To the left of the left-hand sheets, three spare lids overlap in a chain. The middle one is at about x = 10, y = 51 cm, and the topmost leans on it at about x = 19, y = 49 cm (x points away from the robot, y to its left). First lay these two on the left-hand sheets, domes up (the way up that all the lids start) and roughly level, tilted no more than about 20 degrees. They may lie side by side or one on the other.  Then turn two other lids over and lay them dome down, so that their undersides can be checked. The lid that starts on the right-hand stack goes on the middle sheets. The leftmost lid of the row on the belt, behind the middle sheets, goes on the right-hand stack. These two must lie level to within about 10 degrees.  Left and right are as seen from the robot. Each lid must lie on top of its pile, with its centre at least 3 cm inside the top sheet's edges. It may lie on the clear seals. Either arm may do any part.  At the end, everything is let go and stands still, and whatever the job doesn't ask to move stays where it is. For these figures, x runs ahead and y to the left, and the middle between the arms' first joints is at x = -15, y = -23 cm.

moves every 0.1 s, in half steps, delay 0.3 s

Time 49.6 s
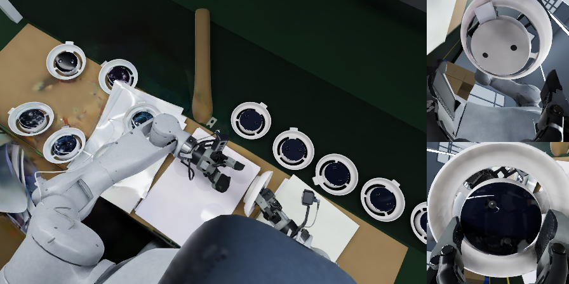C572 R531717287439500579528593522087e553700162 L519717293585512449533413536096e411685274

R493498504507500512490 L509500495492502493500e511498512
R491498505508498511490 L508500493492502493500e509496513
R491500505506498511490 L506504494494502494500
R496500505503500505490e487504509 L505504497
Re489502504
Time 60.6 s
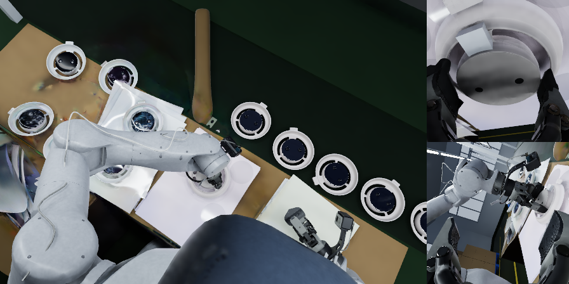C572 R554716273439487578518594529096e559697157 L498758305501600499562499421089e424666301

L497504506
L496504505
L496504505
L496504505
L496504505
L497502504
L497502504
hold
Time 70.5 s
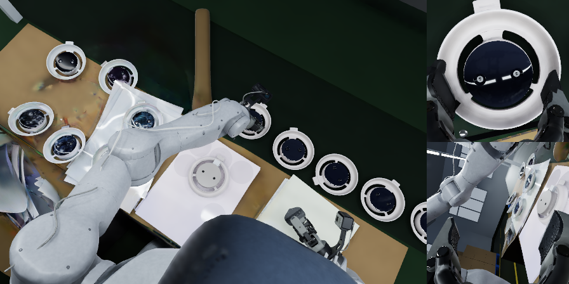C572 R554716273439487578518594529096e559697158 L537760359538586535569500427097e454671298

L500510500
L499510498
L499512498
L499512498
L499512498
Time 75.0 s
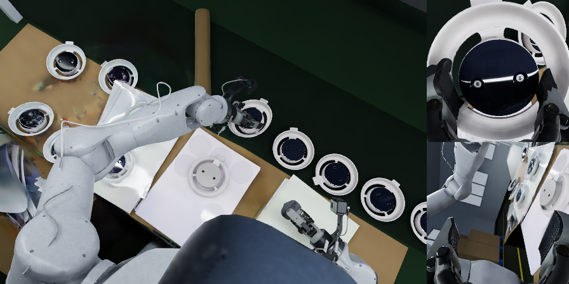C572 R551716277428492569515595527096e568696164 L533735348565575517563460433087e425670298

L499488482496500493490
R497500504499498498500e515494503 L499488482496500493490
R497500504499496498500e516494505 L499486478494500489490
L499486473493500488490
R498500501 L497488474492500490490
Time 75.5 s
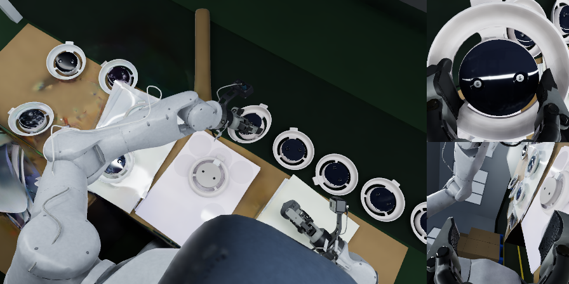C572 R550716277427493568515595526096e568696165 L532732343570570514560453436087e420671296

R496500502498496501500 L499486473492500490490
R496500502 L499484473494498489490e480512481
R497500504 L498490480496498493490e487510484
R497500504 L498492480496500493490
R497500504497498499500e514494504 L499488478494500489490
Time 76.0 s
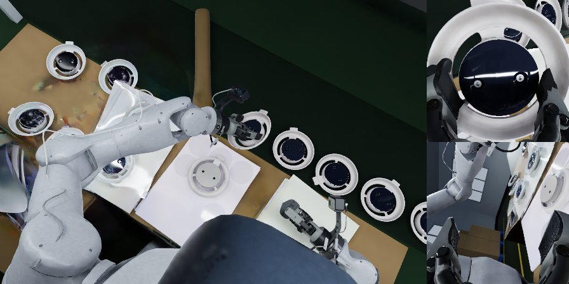C572 R550716277425494566515595526096e571695166 L532729335576564509555443439087e415672293

R497500504e516494505 L499488473493500488490
R496500502499496498500 L499488473494500489490
R496498502 L499488473494498489490
R497500504498496501500 L498488471494498489490
L498492480494500494490
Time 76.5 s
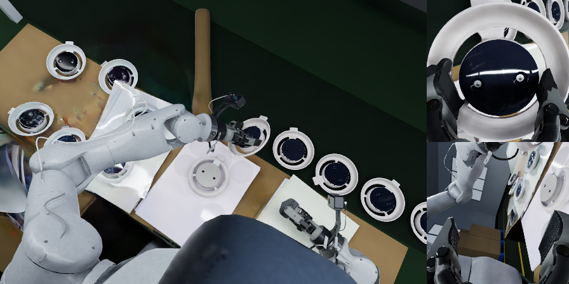C572 R549717278424495565515596525096e572695166 L531728329581558506551436443087e411674290

R497500504 L498492480494500494490
R496500502 L501488477494500489490
R495500503499498498500 L500488470493500488490
R496500502499496498500e516494505 L498488471494500489490
R496500502e516492505 L498488471494500489490
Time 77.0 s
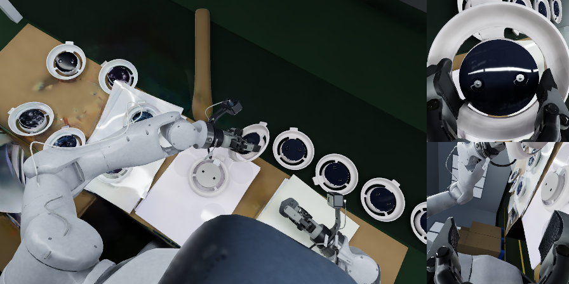C572 R549716278423495564514596525096e573695168 L531726323585552504546429447087e408675287

R499502503497498499500 L499490473492500490490
L499492482494500494490
R500500500499498498500 L501490481496498493490e492510482
R500502500 L501488477494498489490e490510478
R498502501500496500500 L502488470493500488490
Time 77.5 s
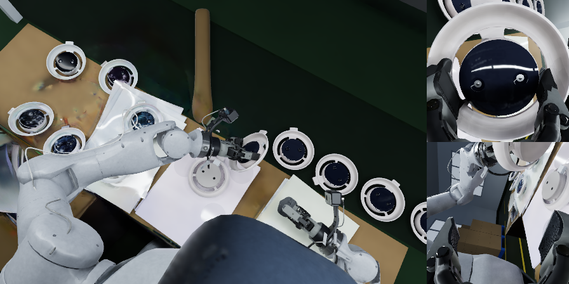C572 R548716279422496562514596525096e575694168 L530724316589545501540423451087e405675283

L500488470493500488490
R497498504500498500500 L500488470494500489490
R495498503497498499500 L501490472492498490490
R496500502e514494504 L501490481495500491490
R496500500500496500500e515492506 L503492480495500491490
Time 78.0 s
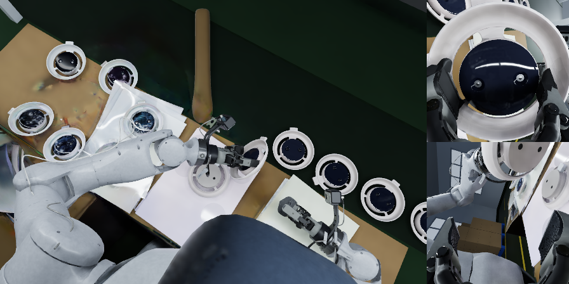C572 R548717279421496561514596524096e576694169 L530722310593537499533417456087e402677279

L503490476495498491490
R498500501 L502490470492500490490
R498500501499496498500 L503488469492500489490
L503488473493500488490
R498502501 L504488470494500489490
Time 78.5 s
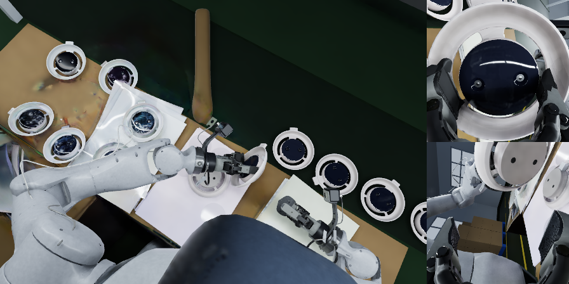C572 R547716279420497560514596524096e577693170 L530721304595530498527412460087e400678275

R498504501498496501500 L503492480494498494490
R496502502 L506490478493500492490
R497498504499496498500 L511490474493500488490
R496498502e515492506 L511492474493500488490e507516476
R496498502e515492506 L508498477492500490490
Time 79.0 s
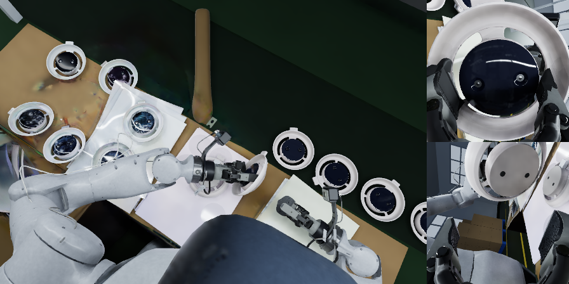C572 R546717279419498558514596523096e578693171 L531719297597523497520408465087e399679272

L506494483493498492490
R498498501500496500500 L507494484494498494490
L506492483496500493490
R499500503 L505494488496500493490
R496502500 L507498492494500494490
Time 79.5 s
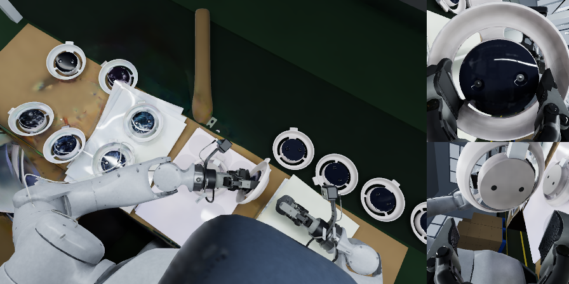C572 R546717280418499557514596523096e579692172 L532718292599515497513405470087e400682268

R496500500500498500500 L510498492494500494490
Re512494505 L511498492495500491490
R498500501499496498500e515492506 L511498494495500491490
L511498494494500494490
L511496494496500493490
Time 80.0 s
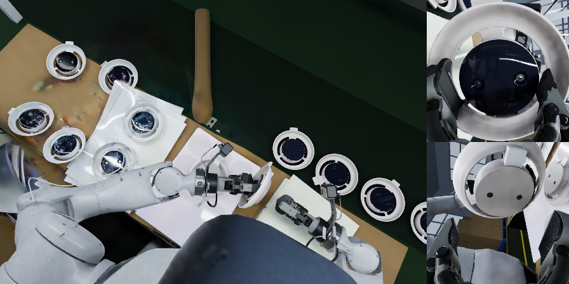C572 R545716280417498556513596523096e580692173 L534717289600508496507404475087e402684266

L510496492496500493490
R500502500498498501500 L509498495495498496490
L509496495496498493490
L506496494497500495490
R498498501500498500500 L507500496494500494490
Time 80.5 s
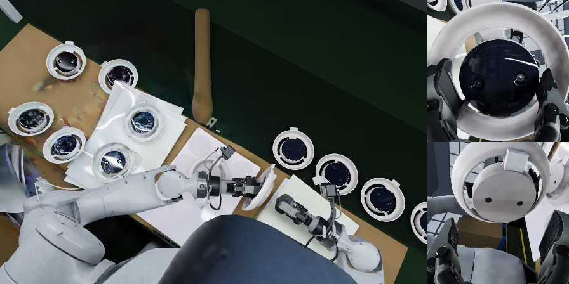C572 R545716280416499554514596523096e581691174 L536717287600502496501402478087e405686264

R498500501497496499500 L509498495492500490490
Re513492507 L511498494492500490490
R498498501e514492504 L511498494494500489490
L508498498496500493490
hold
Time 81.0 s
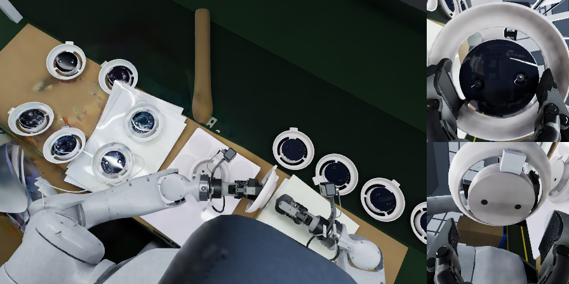C572 R545717280415500553514597522096e582691174 L538717286600496497496402482087e407688263

hold
hold
hold
hold
hold
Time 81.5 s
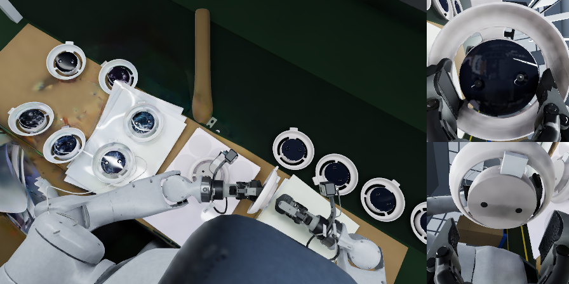C572 R545716280415500553514597522096e583690175 L539717286600492497491401485087e409689262

hold
R488500507
R480502513
R475500513500502500500
R486500508
R486500503
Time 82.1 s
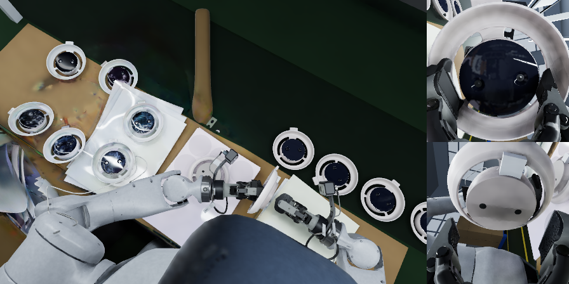C572 R545717281415500553514597521096e583690175 L539717286600492497491401485087e409689262

R485502506
R483502507
R485502506
R486500508
R488500507
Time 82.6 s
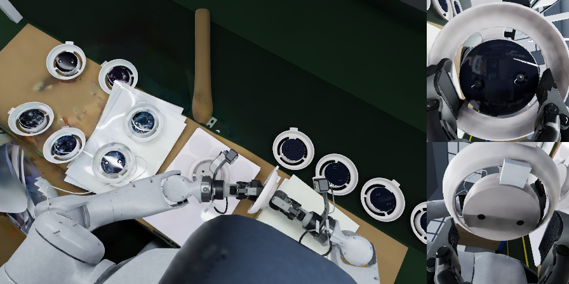C572 R540716283416500554514597521096e582691176 L539717286600492497491401485087e409689262

R493500504
R496500502
hold
hold
R498502501500500500460
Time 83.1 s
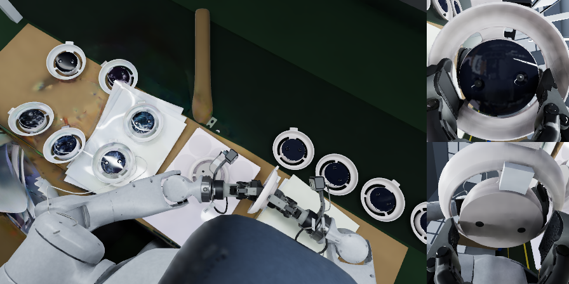C572 R538716285416500554514597521096e581692177 L539717286600492497491401485087e409689262

R498502501500500500460
R498500501500500500462
R497500499500500500462
R497500499500500500462
hold
hold
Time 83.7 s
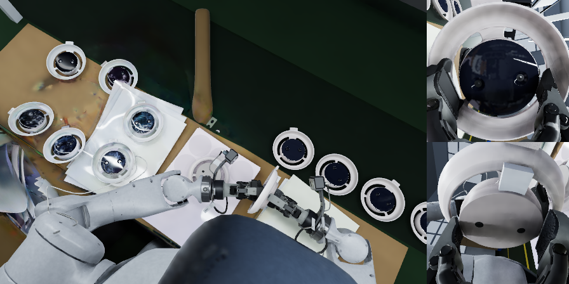C572 R538717285416500554514597521089e581692177 L539717286600491497491401485087e409689262

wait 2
R499500498 L499500498500500500514
L497500499500500500511
L498500501500500500508
R502500499
R507500496499498494490 L488504507
R512500493496498489490 L477502513
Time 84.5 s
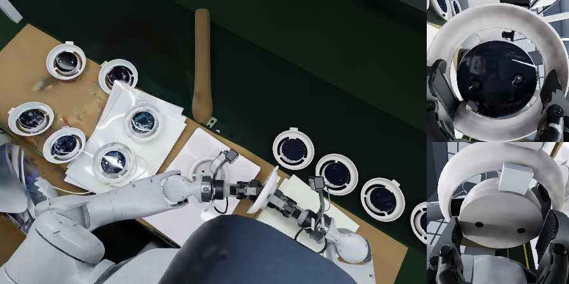C572 R538717285416500554514597521089e581691177 L539716286600491497491402485096e409689262

R518498492495498487490 L473502517
R517498493498498488490 L476500515
R517500493499498489490 L476500515
R518500492497498490490 L476500515
R520500491496498489490 L476500518
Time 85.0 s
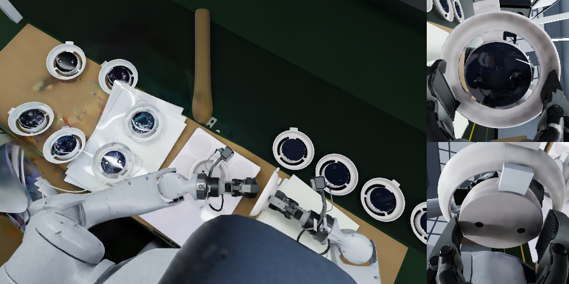C572 R539717283415508552520596519089e583690175 L535717288600491497491401486096e407688263

R520498491498498488490 L474500519
R520498491498496488490 L474502519
R521500493496498489490 L473502517
R519500494497498490490 L475504516
R520500491498498488490 L475504516
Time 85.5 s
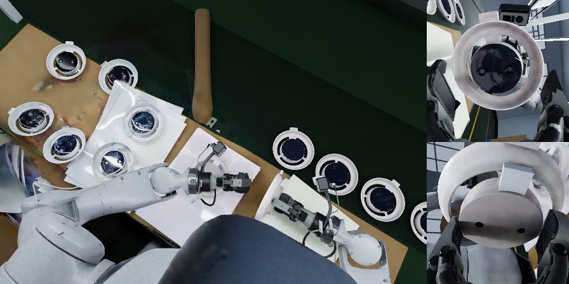C572 R543717281415517550529594517089e586687174 L529716292600491497491402486096e403685264

R522502490497498486490 L476502518
R524502489497498486490 L474502519e488494495
R523502487495496487490 L474502519e489494492
R521502488495496487490 L472504520
R518502492498498488490 L476504515
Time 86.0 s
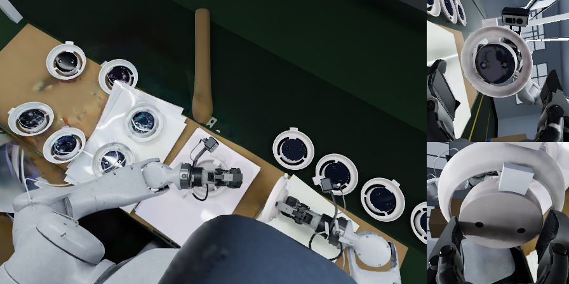C572 R546718279416526547537592514089e590685173 L524716295600491497491401486096e400683266

R521504488497498486490 L482504512
R525508484495496482490 L483502511
R527508483494496481490 L483502511
R527508483494496481490 L483502511
R525508484495496482490 L490502508
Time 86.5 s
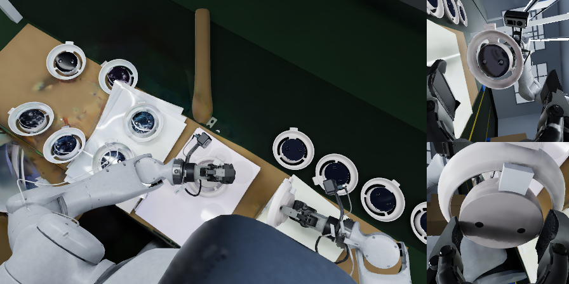C572 R551719275419539543548587512089e593681171 L518716298600491497491402486096e398681265

R525510484495496482490 L496504505e500506488
R526510481494496481490 Le502506487
R526510481492496482490 L499502503
R525510484494496481490
R525510484494496481490
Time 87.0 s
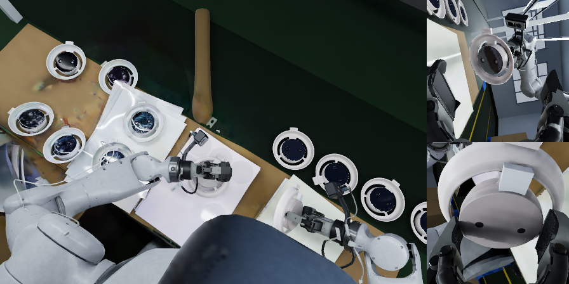C572 R556722271424553538560579510089e596677170 L516716300600491496491402485096e397681265

R524510482495496482490
R525512484495496482490
R523514483492496482490e519474501
R522516486492496482490e518474504
R525518484494494481490
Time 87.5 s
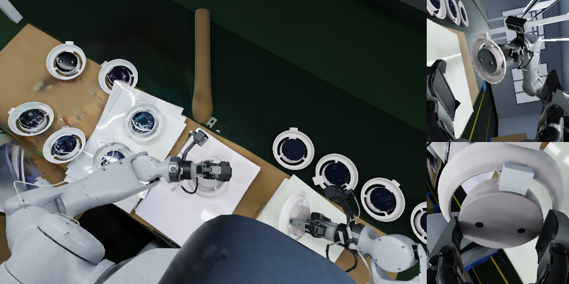C572 R563725266434568531573568508089e599673169 L516716300600491497491401485096e397681264

R524516485494494481490 Le502506487
R520518487494496481490 Le502506487
R518520490495496482490
R515522490495496482490
R515522490495496482490
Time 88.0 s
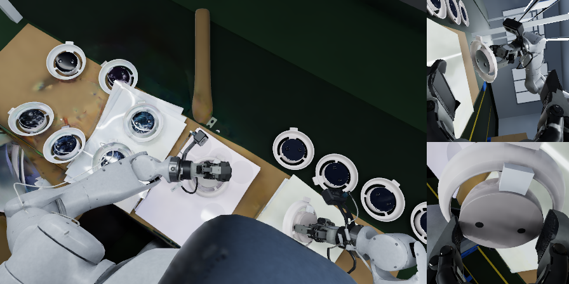C572 R568730262445580524583555507089e602670170 L516716300600491497491401485096e397681264

R510524492493496483490e509488513
R509526495493496483490e510490518
R511526496494494481490
R509524495494496481490
R501526497495496482490
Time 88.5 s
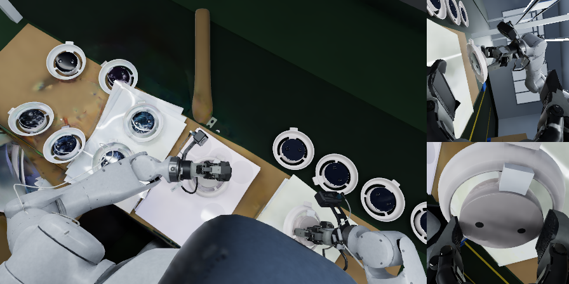C572 R570736260456588518590543507089e603669171 L516716300600491497491401485096e398682263

R500526500493494483490
R500526500493494483490 Le503506489
R503526501496496484490e505494525 Le502506487
R502516499497498490490e508488518
R506514499497498490490
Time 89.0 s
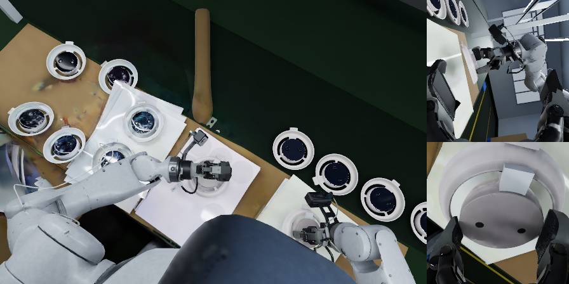C572 R572744259473596510596526510089e603670176 L516716300600491497491401485096e398682263

R508518502496498489490
R503520501493496488490
R501518502496498489490
R501514502497498490490e504492520
R503514501497498490490e506488519
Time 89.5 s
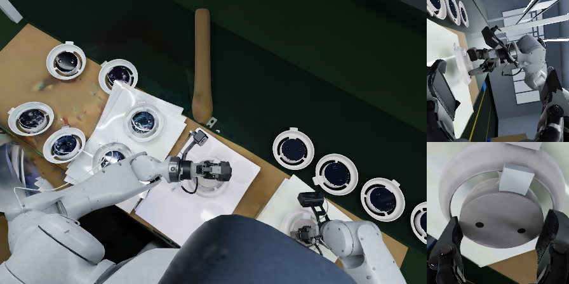C572 R573748258482598507598517511089e603670180 L516716300600491497491401485096e398682262

R506512503498498492490
R505510502498498492490
R504510500498500492490
R503510501497500495490
R503510501497498495490e505490518
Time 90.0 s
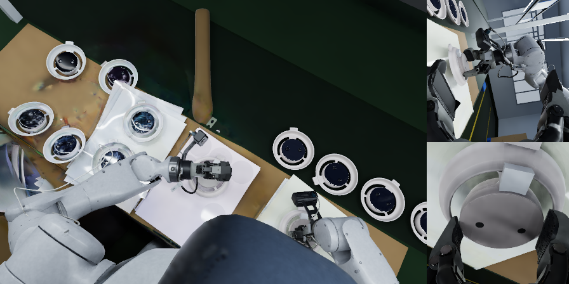C572 R573752258490599503599509513089e603669185 L516716300600491497491401485096e398683262

R504510503499498494490e506486519 Le503506489
R505508502498498492490 Le503506489
R505508502498500492490
R504508503499500494490
R503508501
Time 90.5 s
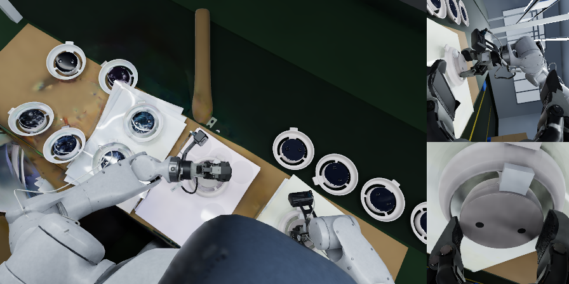C572 R573755258496600501599504514089e603669188 L516716300600492497491401485096e398683261

R504510500e504490511
R504510500e506488511
R507504501
R506500503
R504500503
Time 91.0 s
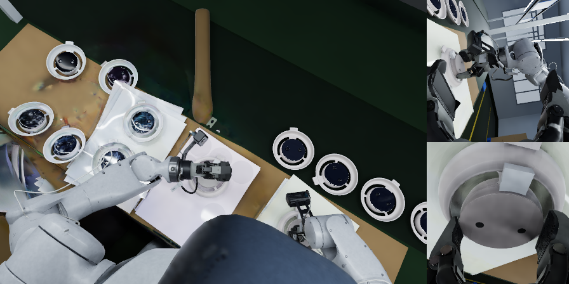C572 R572758258499600500599500515089e603668190 L516716300600491497491401485096e398683260

hold
hold
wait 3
R500500500500500500515
R500500500500500500515
R500500500500500500513
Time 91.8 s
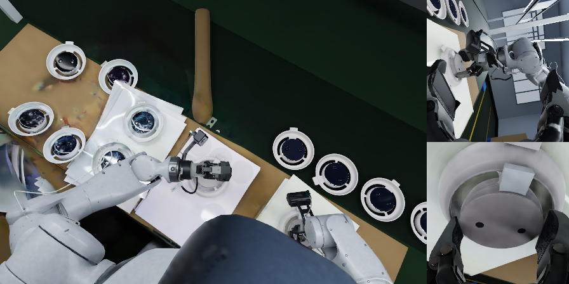C572 R573758259500600500599500515089e603668191 L516716300600491497491401485096e399683260

R500500500
R500464500
R500430500e522462499
R503402505517500502500e533448464
R507392505531498503500
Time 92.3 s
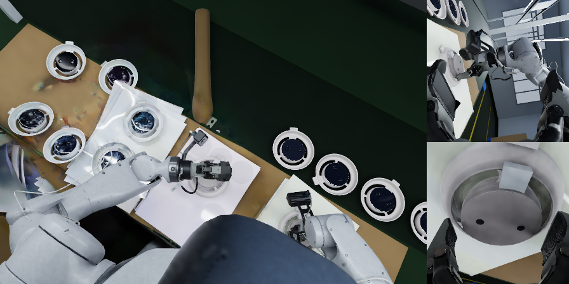C572 R573757258500600500599500515102e604667190 L516716300600491497491401485096e399683260

R508434498522500502500
R509478495506502499500
R503500496
hold
hold
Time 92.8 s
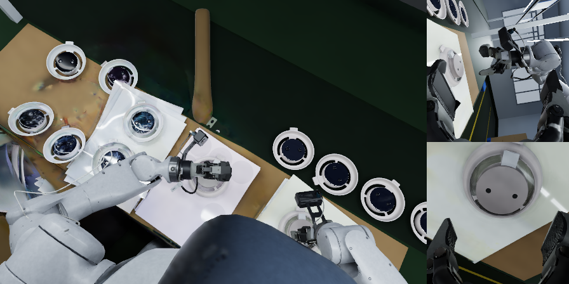C572 R573738259498599514599500515102e609658182 L516716300600491497491401485096e399683260

hold
hold
hold
hold
hold
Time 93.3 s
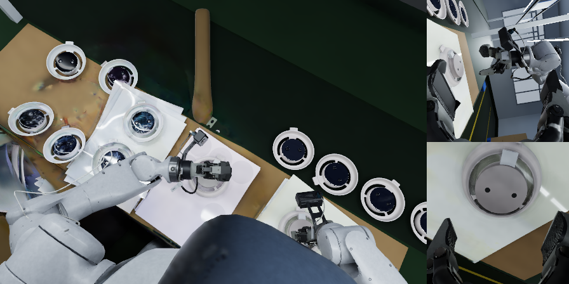C572 R573738259498599514599500514102e609658182 L516716300600491497491401485096e399683260

hold
hold
hold
hold
hold
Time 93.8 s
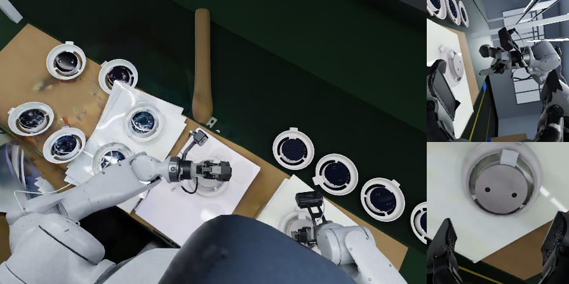C572 R573738259498599514599500515102e609658182 L516716300600491497491401485096e399683260

done
